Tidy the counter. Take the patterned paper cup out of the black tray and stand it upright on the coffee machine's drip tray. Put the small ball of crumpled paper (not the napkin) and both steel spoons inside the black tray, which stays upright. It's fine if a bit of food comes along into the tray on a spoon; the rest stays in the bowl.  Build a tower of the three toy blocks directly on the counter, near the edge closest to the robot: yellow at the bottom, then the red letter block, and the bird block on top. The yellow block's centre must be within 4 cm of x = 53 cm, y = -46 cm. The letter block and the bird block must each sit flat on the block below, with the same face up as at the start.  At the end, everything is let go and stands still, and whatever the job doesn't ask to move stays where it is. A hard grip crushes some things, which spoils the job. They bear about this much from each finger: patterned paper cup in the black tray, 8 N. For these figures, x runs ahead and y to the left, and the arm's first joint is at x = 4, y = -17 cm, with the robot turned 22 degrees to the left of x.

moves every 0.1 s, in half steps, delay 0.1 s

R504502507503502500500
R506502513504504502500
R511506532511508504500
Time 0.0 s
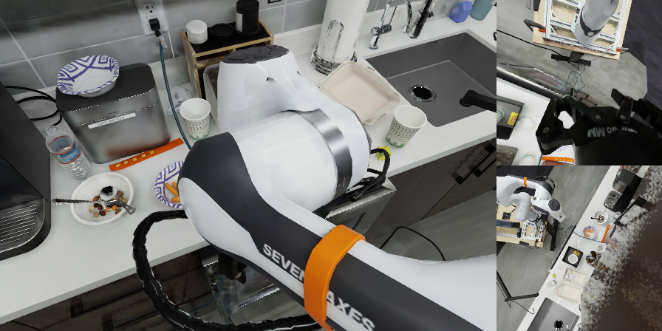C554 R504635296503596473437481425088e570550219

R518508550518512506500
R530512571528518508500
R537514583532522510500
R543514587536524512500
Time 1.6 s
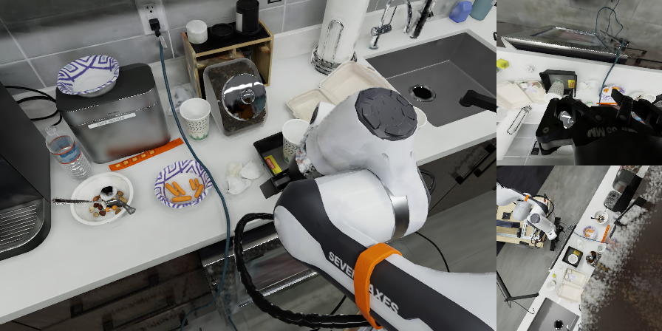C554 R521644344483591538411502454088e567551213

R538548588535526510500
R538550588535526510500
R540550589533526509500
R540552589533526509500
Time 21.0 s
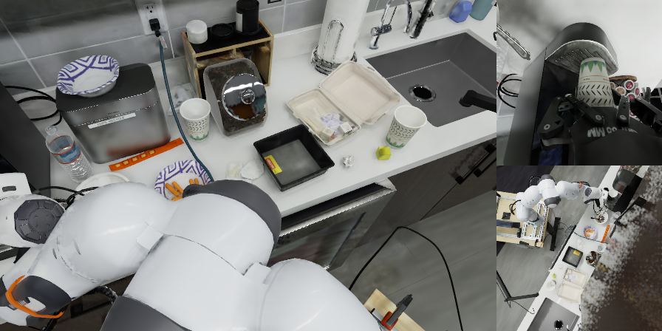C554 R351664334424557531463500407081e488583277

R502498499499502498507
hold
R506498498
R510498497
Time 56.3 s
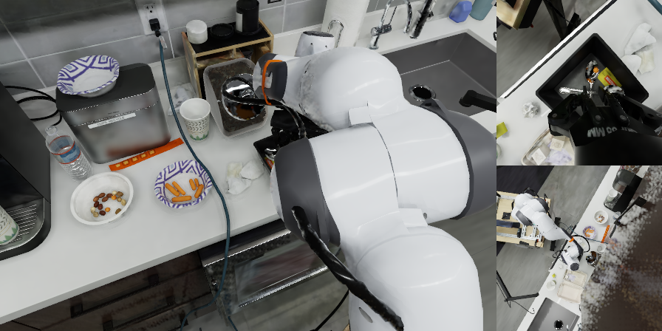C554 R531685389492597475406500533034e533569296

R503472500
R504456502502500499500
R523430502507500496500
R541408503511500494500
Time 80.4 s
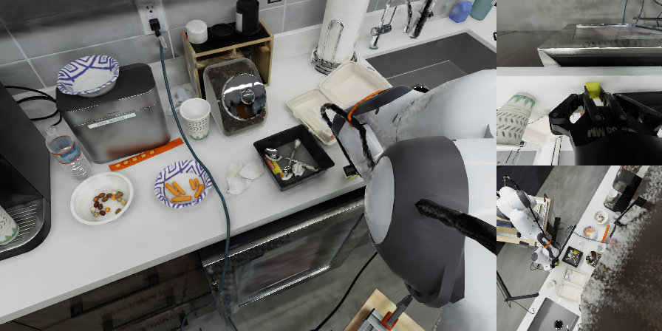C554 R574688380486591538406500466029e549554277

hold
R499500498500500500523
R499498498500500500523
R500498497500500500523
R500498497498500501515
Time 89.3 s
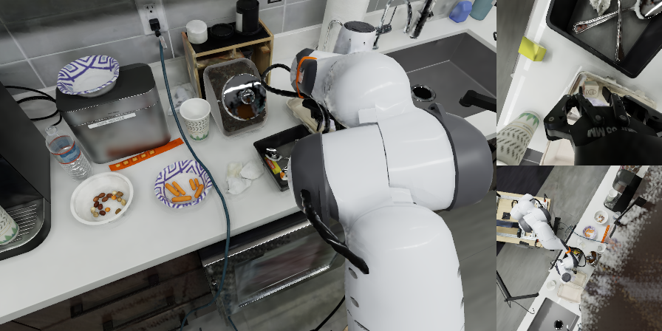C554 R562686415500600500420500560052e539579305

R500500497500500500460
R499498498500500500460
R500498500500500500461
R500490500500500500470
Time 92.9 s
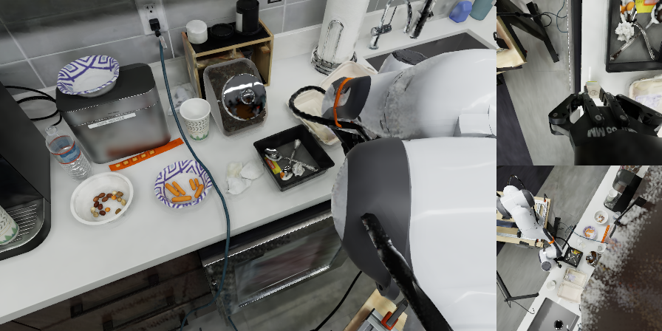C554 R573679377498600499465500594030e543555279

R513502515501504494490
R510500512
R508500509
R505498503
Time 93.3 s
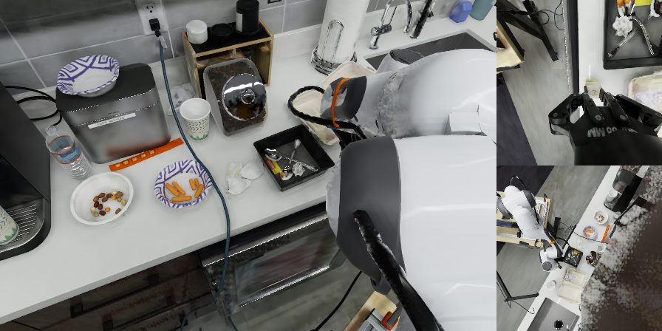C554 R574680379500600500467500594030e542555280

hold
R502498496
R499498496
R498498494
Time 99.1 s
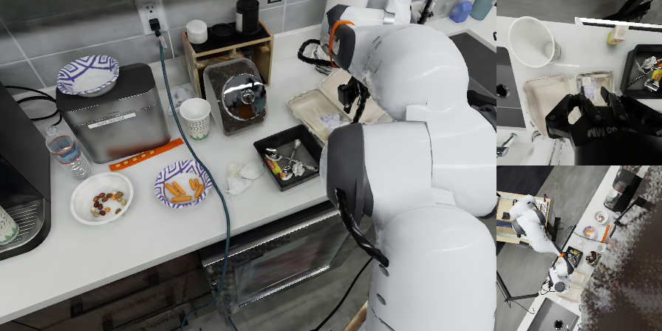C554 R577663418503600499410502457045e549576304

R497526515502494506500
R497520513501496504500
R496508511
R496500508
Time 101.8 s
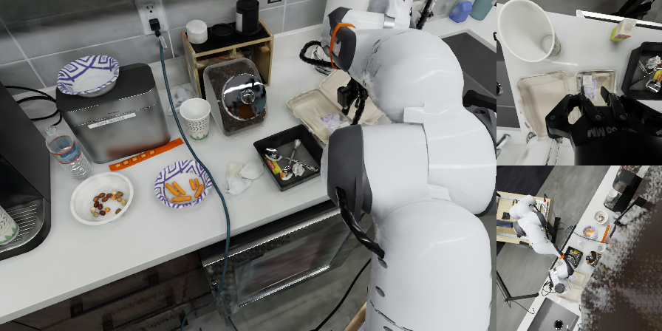C554 R577667420500600499411499454045e549579305

R498548501502498499500
R499566506
R500572510
R502574512
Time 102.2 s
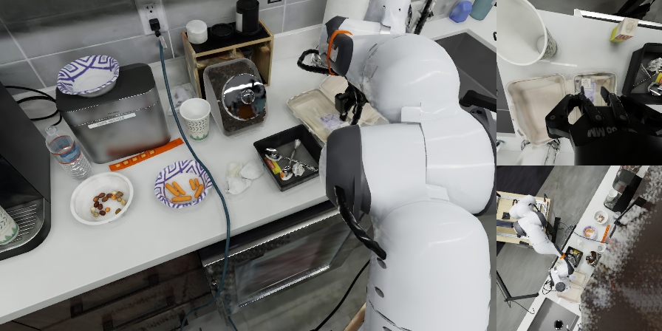C554 R576672418500600498411499454045e549579306

R503566516
R504552517
R504542520
R504536520
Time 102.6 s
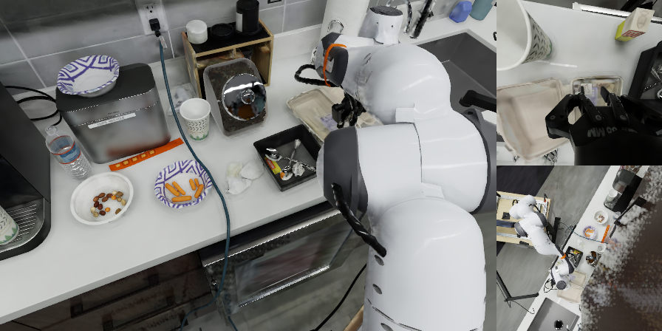C554 R576680417500600498411499454045e549580307

R504534520
R504534520
R504532520
R504532520
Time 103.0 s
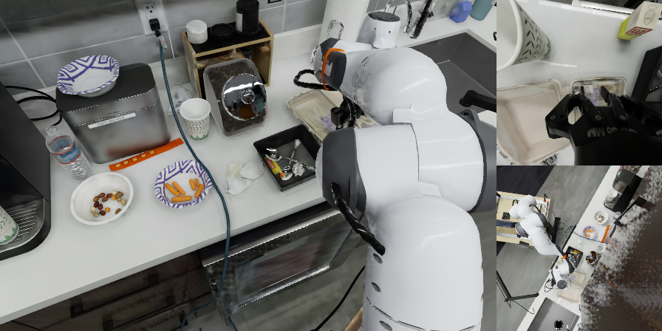C554 R576683417500600498411499454045e549581307

R504532520
R504530520
R502530519
R502530519
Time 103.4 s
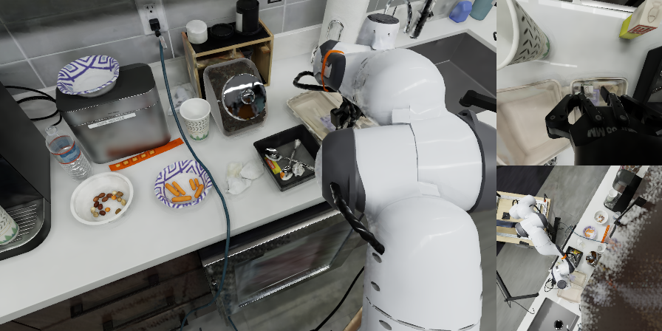C554 R576684418500600498411500454045e549582308

R504530517
R504530517
R504530517
R503528516
R503528513
R503528513
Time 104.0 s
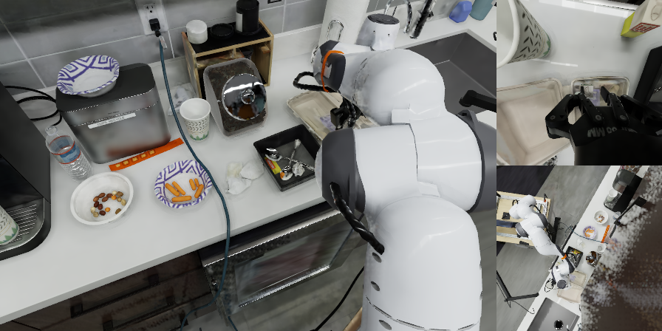C554 R576684418501600499411500454045e549582308

R503524513
R503520513
R503510513
R505500512
R506490513
R507478515
R509474514
R509470514
R509476508
R509480505
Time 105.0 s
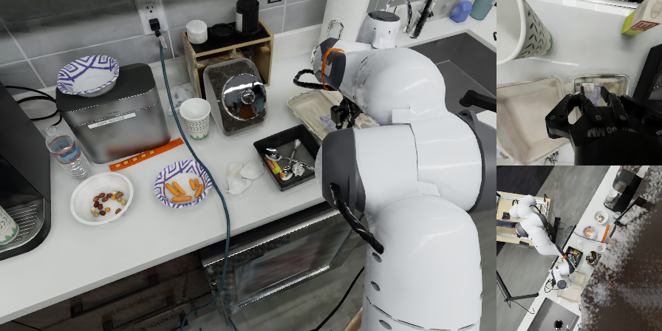C554 R576682420501600500411501454045e549582308

R508484504
R507486502
R507488502
R507488502
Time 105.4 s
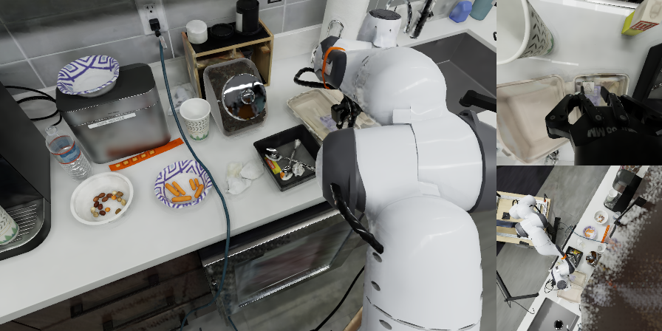C554 R576682420501600500411501454045e549582308

R507490502
R505494503
R503498503
hold
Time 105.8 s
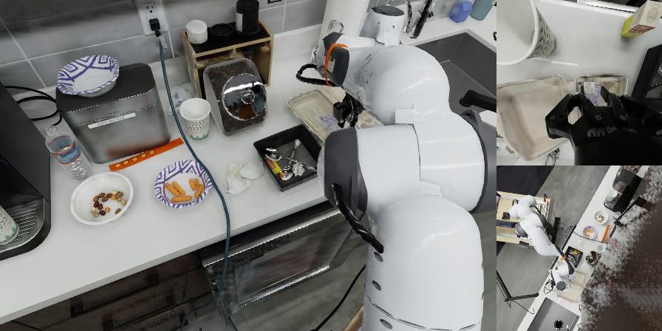C554 R577680420500600500412500453045e549582308

R498504501
R498506501
R498506501
R498506501
R500504503
R500502503
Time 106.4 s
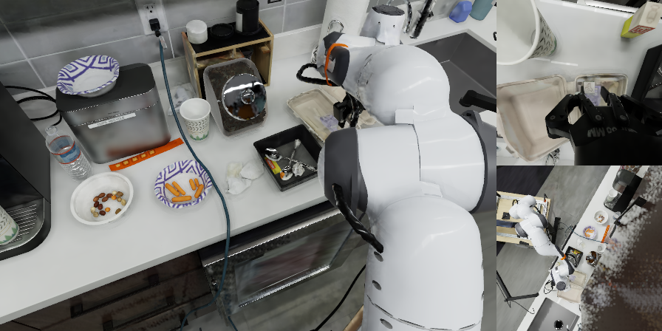C554 R577680420500600500412500453045e549582308

hold
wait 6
R498504501
R500506503
R498512504
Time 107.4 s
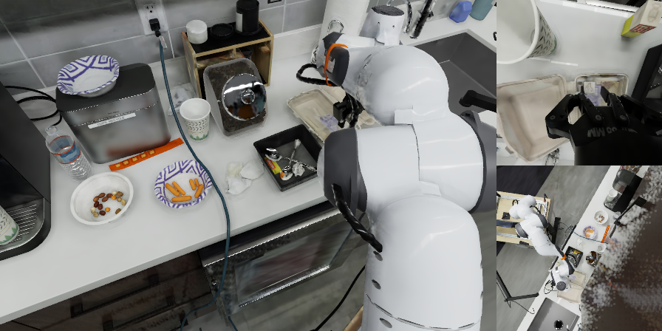C554 R577680420500600500412500453045e549582308

R499516506
R499524506
R501526507
R501524507
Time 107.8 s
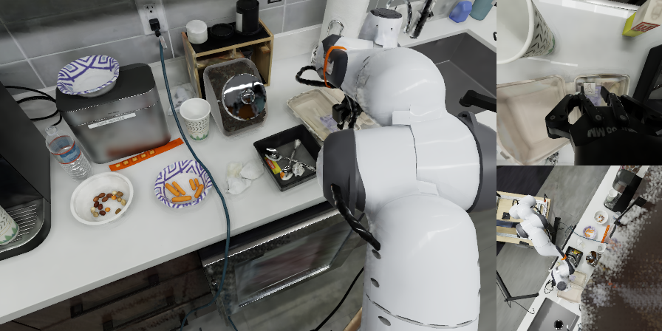C554 R577683420500600499412499453045e549583309

R502522509
R502520509
R502518509
R501516507
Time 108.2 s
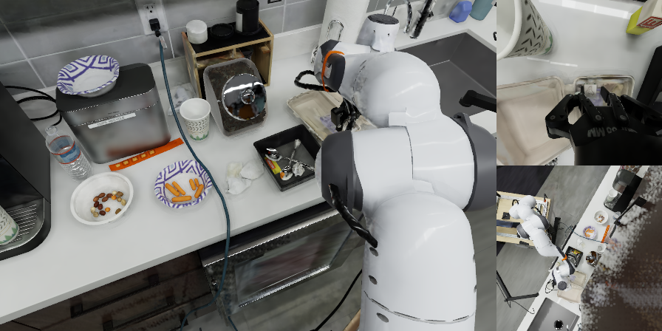C554 R577686420500600498412499453045e549585310

R502514506
R502508506
R502504506
R502502506
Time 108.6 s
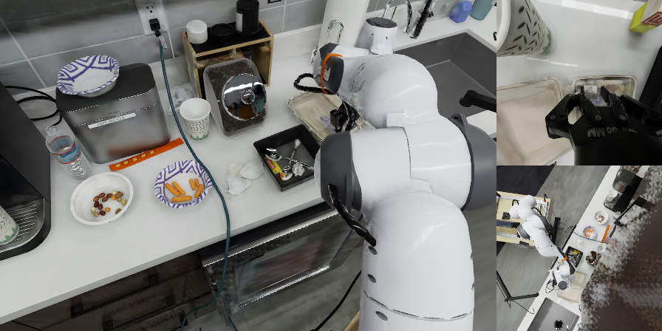C554 R577688420500600498412499453045e549586310

R502502506
R502502506
R503502503
hold
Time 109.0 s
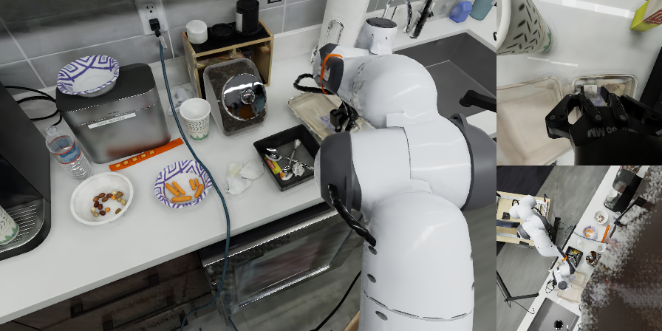C554 R577688421500600499412500453045e549586310

hold
hold
hold
hold
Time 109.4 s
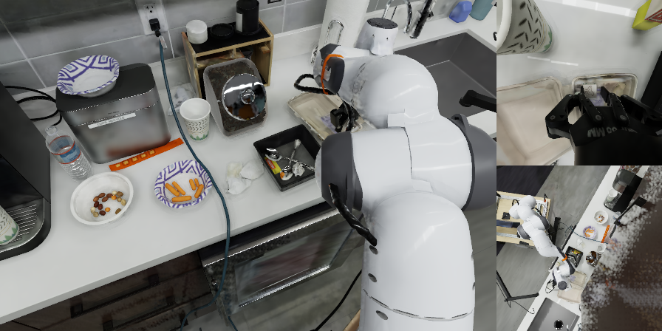C554 R577688421500600500412500453045e550586310

hold
R500500497500500500460
R499500498500500500460
R499498498500500500460
R499496498500500500468
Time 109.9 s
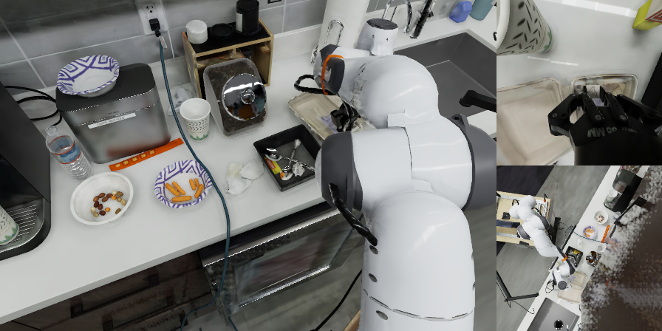C554 R577688421500600500412500453031e550586310

R499488498500500500470
R499480498500500500470
R497458497500500500470
R499436496
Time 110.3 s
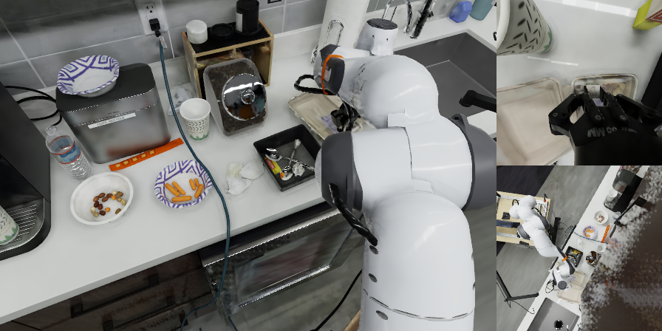C554 R577688421500600500412500453030e550586310

R498410473498502501490
R496392449497504500490
R495406416494508499490
R495428390494510499490
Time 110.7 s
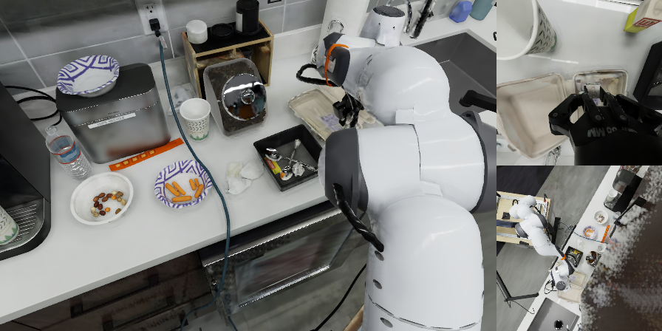C554 R577678421499600503411500454030e550581307

R494452376493510498490
R494468370493512495490
R494474370495512494490
R494474373496514493490
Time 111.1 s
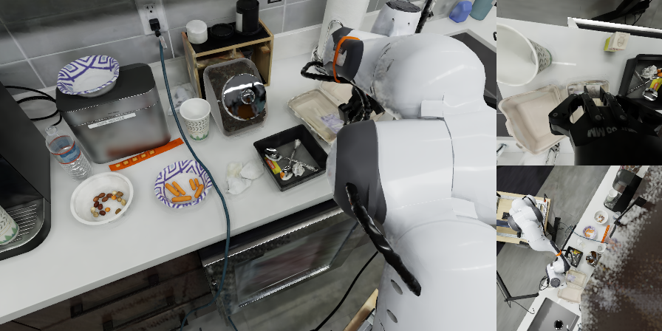C554 R576672408497600501410498457030e548569297

R494474373498514494490
R495474377498514494490
R495474387499512496490
R499476410501510494490
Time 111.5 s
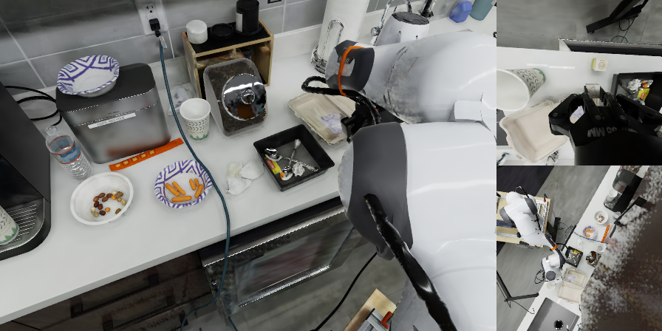C554 R575670393498600500408498461030e548560287

R499486426501510494490
R500494438501510494490
R502500449499508493490
R504504461499508493490
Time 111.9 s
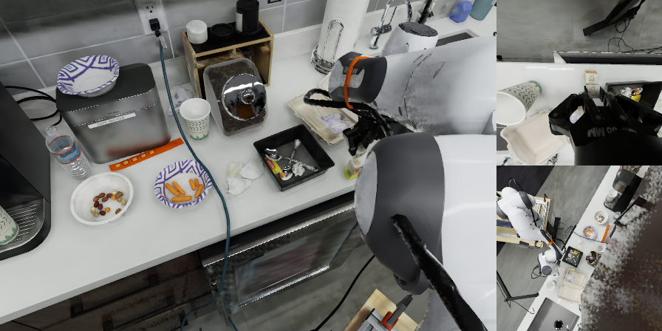C554 R574670384497600500407497463030e548554279

R506504472499506493490
R506504479499506493490
R509502485499506493490
R508502491499506493490
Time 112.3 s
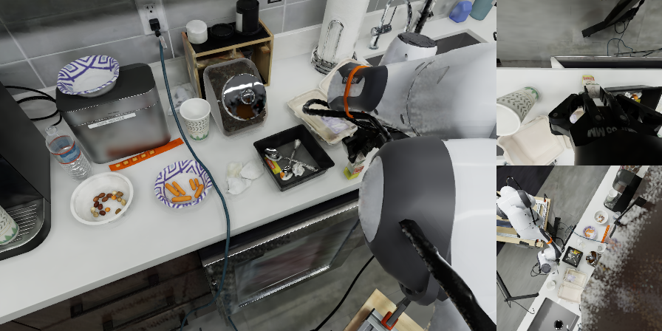C554 R574673380497600499407497464030e548554277

R508504494502506493490
R509504495502504493490
R507500496501504494490
R507496496499504493490
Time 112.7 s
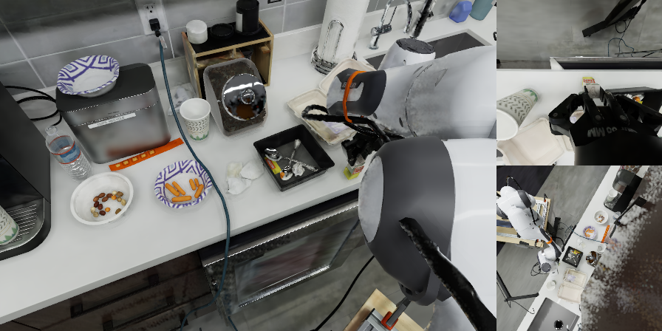C554 R574675379497600500407498464030e548554277

R506494498498504494490
R506494498498504494490
R506494498498504494490
R506494498498504494490
R507494496499504496490
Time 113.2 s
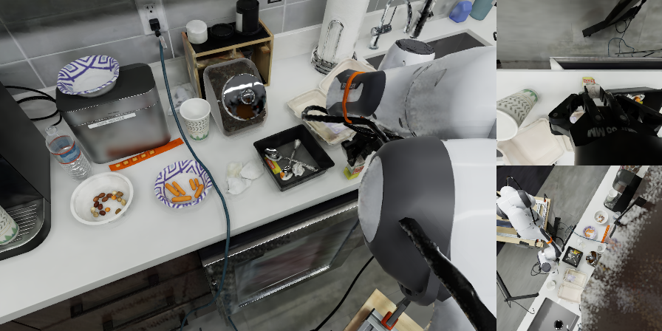C554 R574675379498600500406498465030e548553277

R506494498
R506494498
R503494497
R502494499
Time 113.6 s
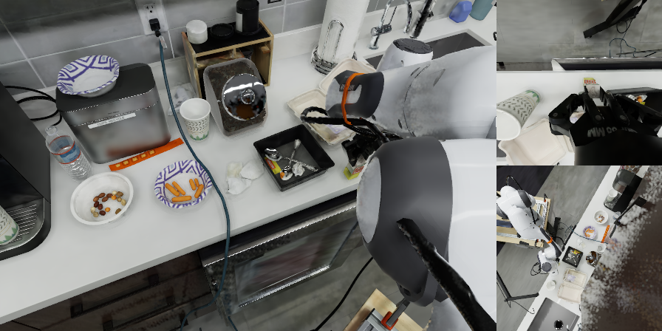C554 R575675379500600500406500466030e548553277

R499496498
R497496500
hold
hold
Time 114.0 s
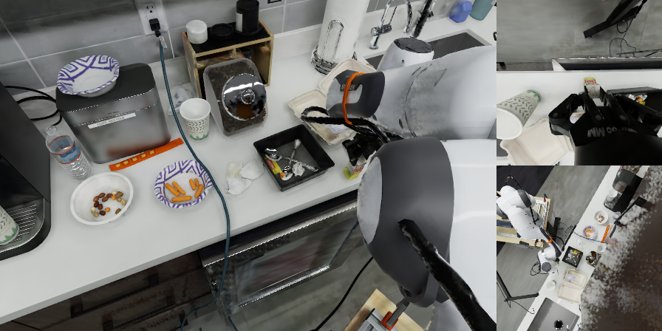C554 R575674379500600500406500466030e548553277

hold
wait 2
R499500498500500500540
R499500498500500500540
R499500498500500500540
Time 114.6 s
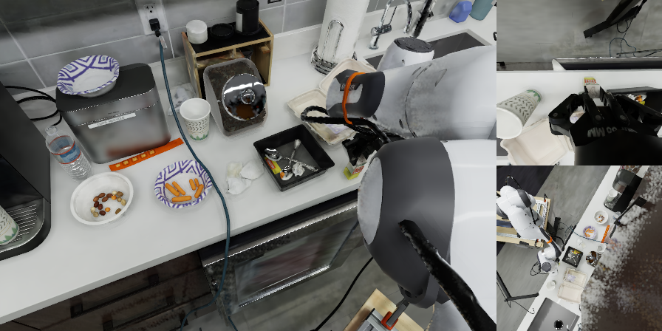C554 R575674379500600500406500466034e548553276

R499500498500500500540
R499494498500500500540
R499490498500500500532
R500470497499500498523
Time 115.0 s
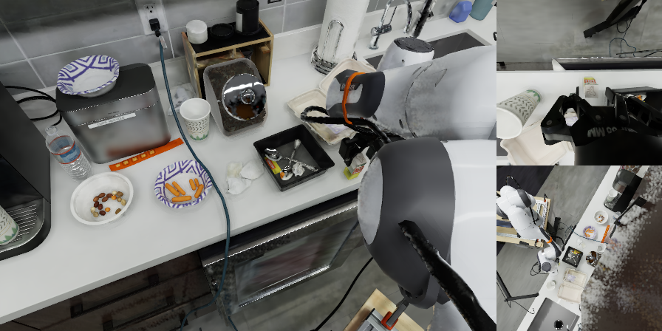C554 R575674379500600500406500466070e548553276

R500454497499500498513
R496430493
R497412490
R495402478
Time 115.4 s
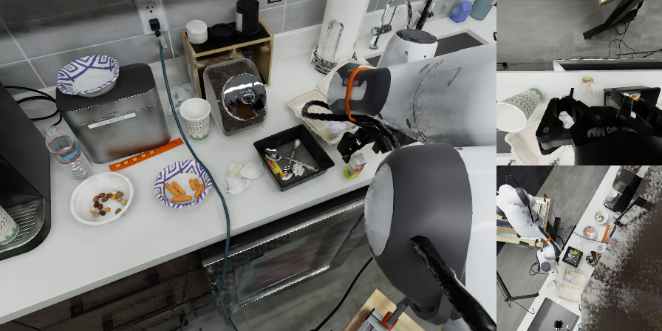C554 R574668378500600499406500466088e548551272

R493398469
R489398455
R486400445
R487422449
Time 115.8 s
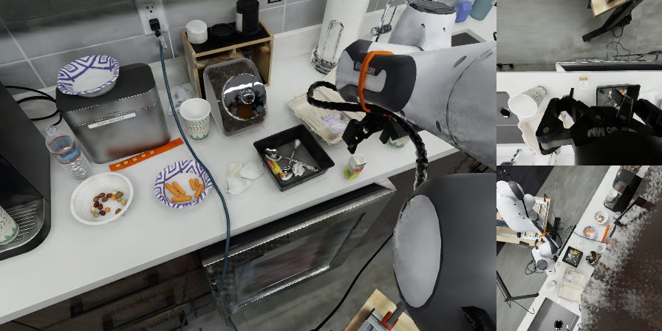C554 R573653373501600499406500466088e550548263

R487444459
R491472474
R495492488
R497504497
